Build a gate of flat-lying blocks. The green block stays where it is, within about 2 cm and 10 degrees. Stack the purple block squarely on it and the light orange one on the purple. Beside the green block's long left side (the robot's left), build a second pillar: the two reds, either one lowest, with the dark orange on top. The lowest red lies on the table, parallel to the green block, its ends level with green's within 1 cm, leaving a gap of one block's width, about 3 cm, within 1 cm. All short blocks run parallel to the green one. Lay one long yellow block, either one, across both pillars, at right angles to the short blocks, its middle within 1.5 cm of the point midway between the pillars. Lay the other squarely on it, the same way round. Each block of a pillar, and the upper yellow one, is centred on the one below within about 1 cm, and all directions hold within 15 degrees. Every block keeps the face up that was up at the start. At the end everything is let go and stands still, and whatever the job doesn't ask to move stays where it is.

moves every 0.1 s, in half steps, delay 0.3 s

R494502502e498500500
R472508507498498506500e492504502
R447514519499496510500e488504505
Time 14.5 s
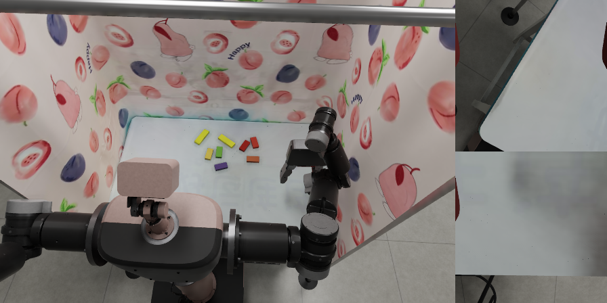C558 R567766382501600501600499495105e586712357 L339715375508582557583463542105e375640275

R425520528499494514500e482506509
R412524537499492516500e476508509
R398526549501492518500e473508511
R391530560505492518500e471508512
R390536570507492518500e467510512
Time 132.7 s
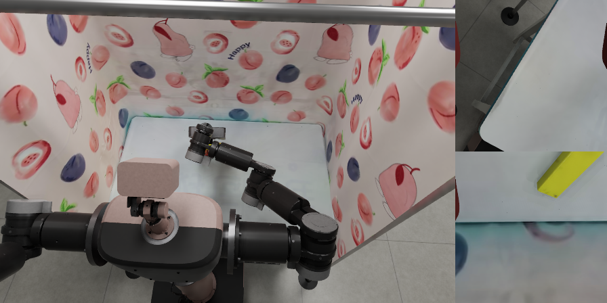C558 R472784449496584555400495501106e524713359 L339715375508582557583463542106e375640275

R462538508516478497500e515556475
R476524499510486497500e509534483
R492512498e506514494
hold
hold
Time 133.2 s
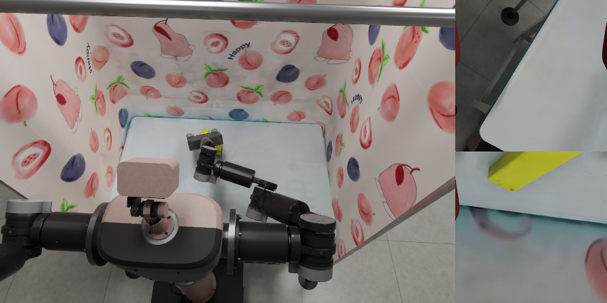C558 R462795457485572568402500478106e527729354 L339715375508582557583463542106e375640275

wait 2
R500504504500500500494
R498510508500500500494
R498510508
R500508508e485510485
R498506508e481510483
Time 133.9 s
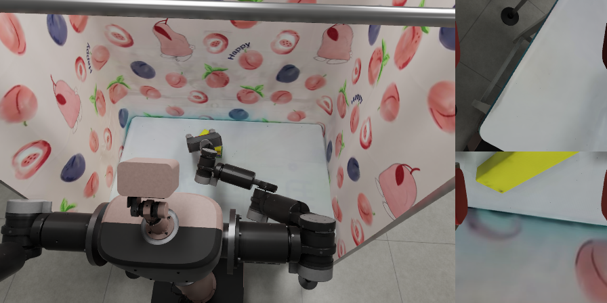C558 R461797458484571568403500476100e527730353 L339715375508582557583463542106e375640275

R496510504
R498508504498498500500
R498506504
R498504506
R500504504e492506492
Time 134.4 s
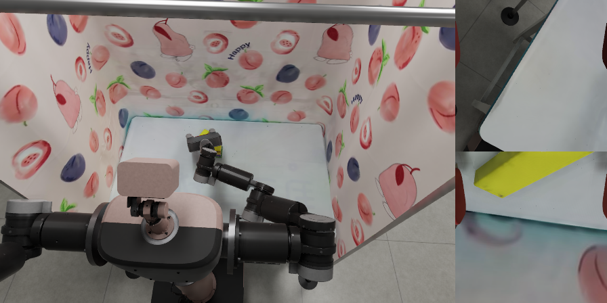C558 R460799460483571568403500476100e525731351 L339715375508582557583463542106e375640275

R500504504e493508490
R498506502
R498504502
R498502502
R500502504
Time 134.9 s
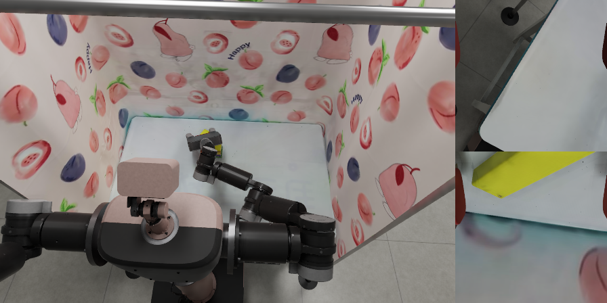C558 R460800461483571568403500475100e523730351 L339715375508582557583463542106e375640275

R500504504
R500504502
Re504502502 Le500500500
R500502502
hold
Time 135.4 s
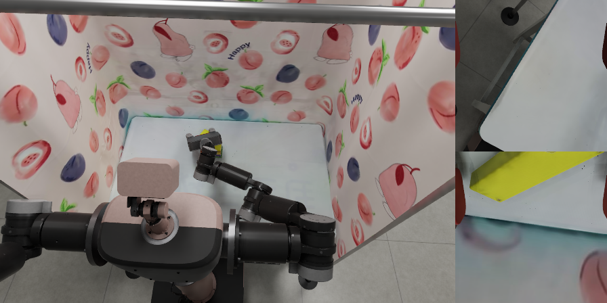C558 R460801462483571568403500475100e523729351 L339715375508582557583463542106e375640275

Re504502502 Le500500500
R500502502
R500504504
Re504500502 Le500500500
R498502502
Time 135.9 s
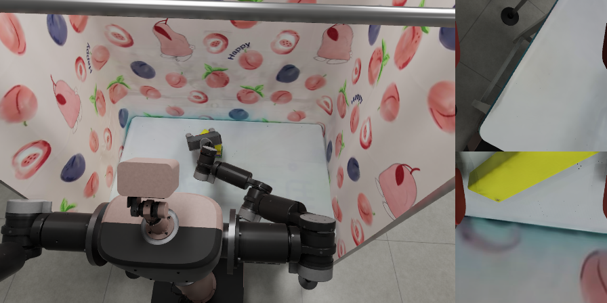C558 R459801462483571568403500476100e523728351 L339715375508582557583463542106e375640275

hold
R500500500
hold
hold
hold
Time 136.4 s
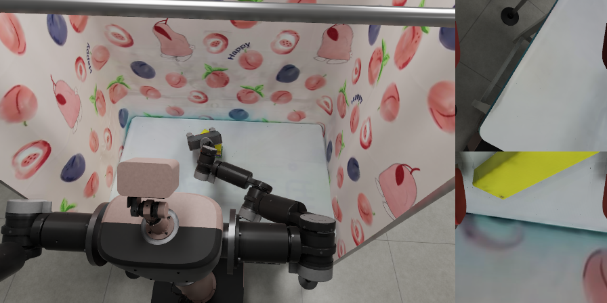C558 R460801462483571568403501475099e523728352 L339715375508582557583463542106e375640275

R498500502500500500460
R498500502500500500460e500494504 Le500500500
R496502502500500500470
R498502502500500500472
hold
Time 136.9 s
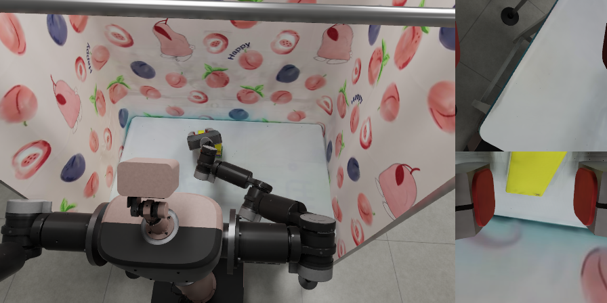C558 R459800463483571568403500475059e523728352 L339715375508582557583463542106e375640275

R498500500500500500508
hold
hold
hold
hold
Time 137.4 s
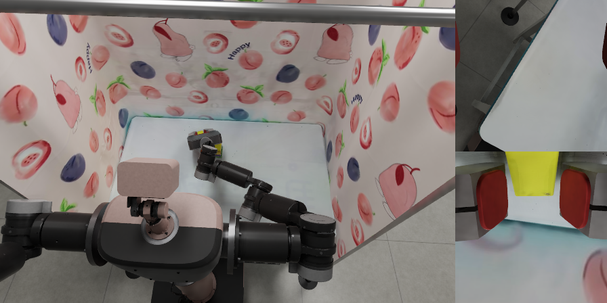C558 R460801463483571568403500476030e523727352 L339715375508582557583463542106e375640275

hold
R504494500
R506490500
R502448500
R502452500e502492506 Le500500500
R498438502
R505438490502486500500
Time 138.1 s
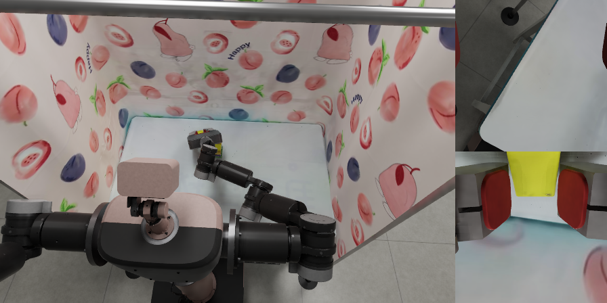C558 R461798463484572568403501476029e524727353 L339715375508582557583463542106e375640275

R509450481504472500500
R511460477502468500500
R515462479502468498500
R513460479504468498500
R513460479504468500500
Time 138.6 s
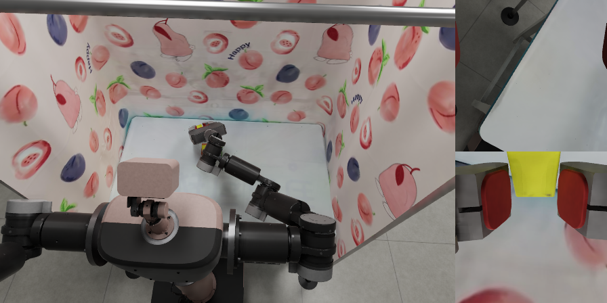C558 R461783459474571566408502461029e532729355 L339715375508582557583463542106e375640275

R509478489502482500500
R506494502e500502498
R500500500e490502497
hold
hold
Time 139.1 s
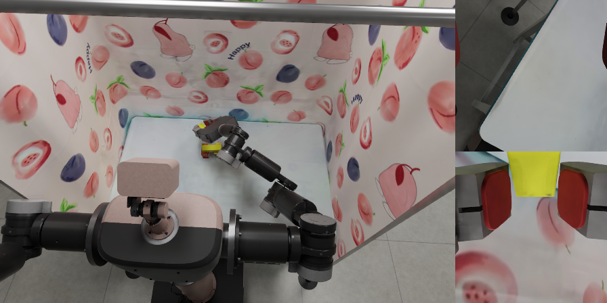C558 R464775455459570559420504441029e545731357 L339715375508582557583463542106e375640275

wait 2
R506504502e500500500
R522514503496500498500e506500500
R542526506494500496500e512502499
R561536509494498494500e518506497
R576546506492496494500e524508497
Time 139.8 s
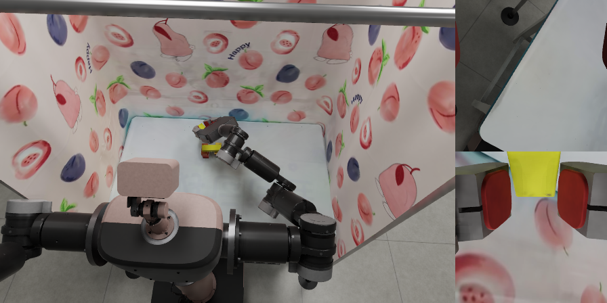C558 R464776455459570559420503440029e545732357 L339715375508582557583463542106e375640275

R588550503490496495500e530510494
R596550501490496497500e532508494
R598548497490494499500e536510492
R598544493492492500500e536510490
R594536491494492502500e537510488
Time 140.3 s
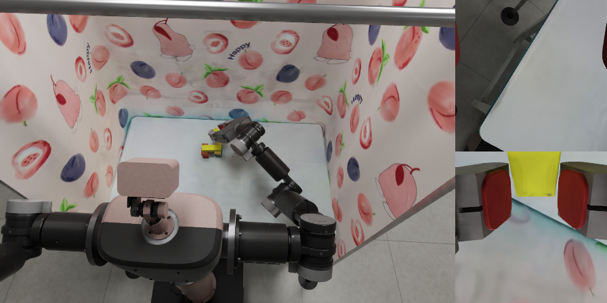C558 R483786456461576552422503437029e551734356 L339715375508582557583463542106e375640275

R590528491496492504500e537508488
R586520491500492506500e535510486
R580510492504492506500e533510484
R570504492506494506500e529508484
R562498495506494508500e527506487
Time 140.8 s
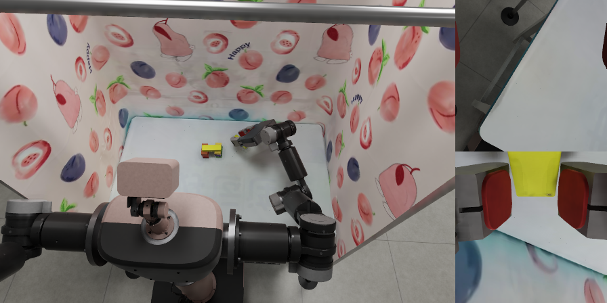C558 R509796454456578544428499430029e561737353 L339715375508582557583463542106e375640275

R552496497508494508500e523502489
R542492500508496506500e517504489
R532494498506498504500e512502493
R518496501e508502496
R506498502e502500500
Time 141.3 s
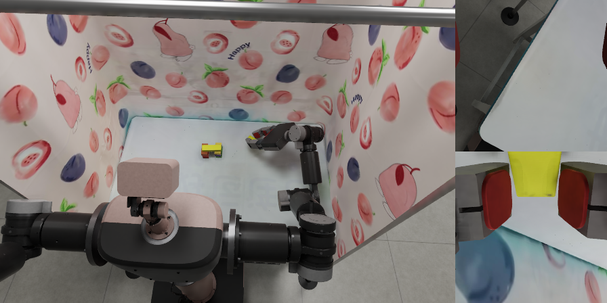C558 R525796453448572546434500425029e568738349 L339715375508582557583463542106e375640275

hold
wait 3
R500504500
R500508498
R500508500
R500508500
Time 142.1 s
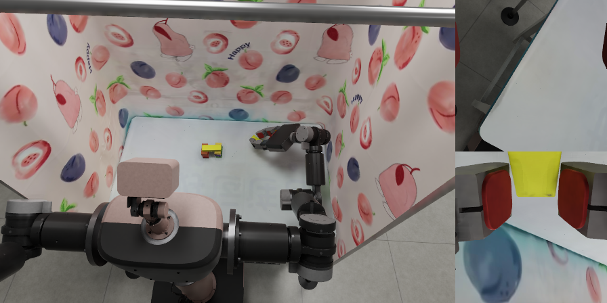C558 R529796452447571547434500425029e569739348 L339715375508582557583463542106e375640275

R500506500
R500506500
R500506500
R500506500
R500504500
